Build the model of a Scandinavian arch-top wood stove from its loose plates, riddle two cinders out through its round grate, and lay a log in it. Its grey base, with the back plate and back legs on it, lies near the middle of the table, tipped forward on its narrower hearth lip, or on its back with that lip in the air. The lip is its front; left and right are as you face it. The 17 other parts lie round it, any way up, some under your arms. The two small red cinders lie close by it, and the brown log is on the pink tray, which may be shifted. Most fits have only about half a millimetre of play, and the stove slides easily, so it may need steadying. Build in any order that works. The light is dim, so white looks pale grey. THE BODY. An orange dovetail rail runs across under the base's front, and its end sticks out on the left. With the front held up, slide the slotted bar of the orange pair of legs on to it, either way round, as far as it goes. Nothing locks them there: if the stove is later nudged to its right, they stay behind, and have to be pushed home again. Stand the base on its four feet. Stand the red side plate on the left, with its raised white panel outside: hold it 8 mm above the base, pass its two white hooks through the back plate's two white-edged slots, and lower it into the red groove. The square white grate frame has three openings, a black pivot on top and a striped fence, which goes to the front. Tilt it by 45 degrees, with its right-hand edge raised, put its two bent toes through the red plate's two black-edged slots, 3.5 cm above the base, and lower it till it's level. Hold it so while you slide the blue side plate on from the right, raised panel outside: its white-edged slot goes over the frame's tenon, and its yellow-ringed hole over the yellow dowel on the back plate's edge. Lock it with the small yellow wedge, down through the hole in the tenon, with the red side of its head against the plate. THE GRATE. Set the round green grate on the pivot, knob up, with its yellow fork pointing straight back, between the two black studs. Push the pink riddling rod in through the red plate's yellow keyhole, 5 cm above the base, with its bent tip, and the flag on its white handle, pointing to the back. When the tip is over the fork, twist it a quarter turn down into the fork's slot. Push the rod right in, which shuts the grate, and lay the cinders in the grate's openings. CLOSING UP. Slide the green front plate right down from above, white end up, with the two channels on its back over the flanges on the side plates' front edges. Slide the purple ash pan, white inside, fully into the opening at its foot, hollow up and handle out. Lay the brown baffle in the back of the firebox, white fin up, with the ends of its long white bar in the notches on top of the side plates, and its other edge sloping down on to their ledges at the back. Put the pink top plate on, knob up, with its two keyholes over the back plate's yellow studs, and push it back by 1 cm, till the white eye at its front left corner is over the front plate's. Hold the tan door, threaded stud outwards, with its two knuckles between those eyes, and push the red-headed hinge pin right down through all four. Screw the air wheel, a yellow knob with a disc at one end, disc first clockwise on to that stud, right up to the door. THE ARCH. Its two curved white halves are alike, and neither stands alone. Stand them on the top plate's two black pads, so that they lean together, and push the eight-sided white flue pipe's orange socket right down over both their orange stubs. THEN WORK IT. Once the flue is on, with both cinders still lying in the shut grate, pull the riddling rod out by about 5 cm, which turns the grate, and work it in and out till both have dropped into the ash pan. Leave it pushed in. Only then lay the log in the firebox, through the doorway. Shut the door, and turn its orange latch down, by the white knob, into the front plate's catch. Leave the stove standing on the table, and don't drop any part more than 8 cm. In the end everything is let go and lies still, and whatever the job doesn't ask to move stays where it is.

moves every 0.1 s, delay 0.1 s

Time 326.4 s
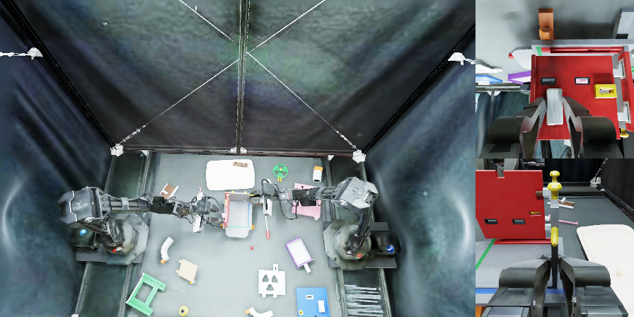C564 R512797345406533502497499400006 L493790328586550495507498600018

L500503501
L502503501499500501490
L502503501
L501503501
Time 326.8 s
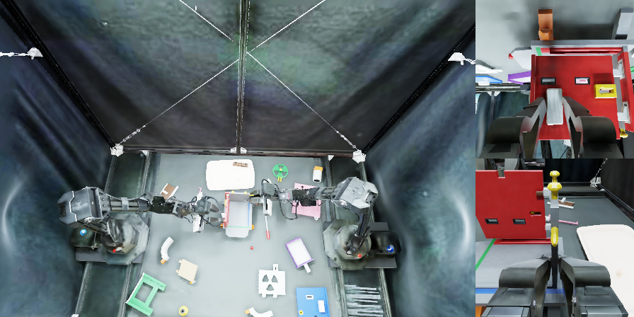C564 R512797345406533502497499400006 L494791328586550494508498600018

L500500503500499500490
L500499504
L500499505
L499499504
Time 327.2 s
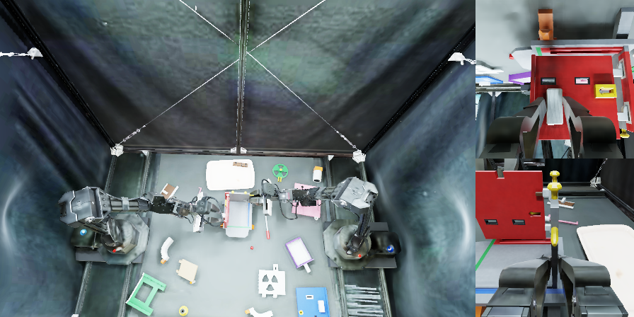C564 R512797345406533502497499400006 L494790328586550494508498600018

L499500504
L499499504
L499499504
L499500504
L499500504
L499499504
L499500504
L499499504
L499499504
L499499504
L499499504
L497501501
L496503498
